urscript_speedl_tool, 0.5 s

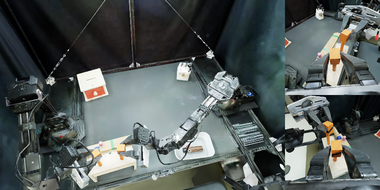R -88 671 253, -95 32 1, 1 0 100, 25. L -182 670 231, 68 39 62, 68 -2 -73, 26. Camera 905, -1 79 61, 100 1 0

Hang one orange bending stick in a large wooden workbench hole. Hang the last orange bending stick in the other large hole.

speedl(in_tool([-0.084, -0.002, 0.028, 0.00, 0.00, 0.00]), a=5) # right
rq_move(217) # right
speedl(in_tool([-0.080, -0.001, 0.035, 0.00, 0.00, 0.00]), a=5) # left
rq_move(214) # left
